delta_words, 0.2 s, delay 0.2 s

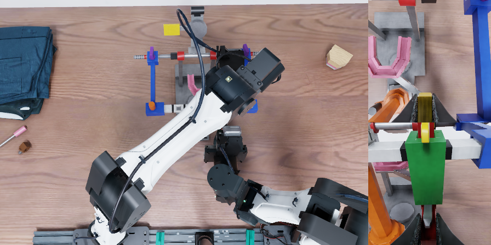R 98 760 261, -1 15 99, 100 0 1, 12. L 97 679 324, 1 86 51, 100 -1 1, 11. Camera 891, 0 94 33, 100 0 0

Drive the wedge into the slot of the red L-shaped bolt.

R right 9 up 19 away 5 tipaway 2 cw 3 tipleft 3 close 2 L right 2 down 21 near 14 cw 1 tipleft 3 close 2
